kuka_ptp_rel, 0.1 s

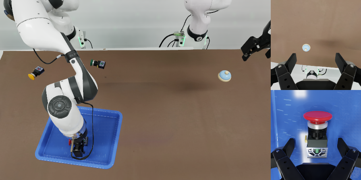R joints -1 43 20 -81 -15 120 113, 698 -227 3, -1 -1 -100, -100 1 1, 87. L joints 0 -4 -1 -95 -1 88 -5, 520 430 336, -8 -2 -100, 12 -99 1, 87. Camera 1014 -17 884, -55 2 -83, 3 100 1

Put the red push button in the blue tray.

R: PTP_REL {A1 -0.09, A2 -0.74, A3 0.15, A4 0.29, A5 0.27, A6 -1.05, A7 -0.16}
R: GRIP(87.6)
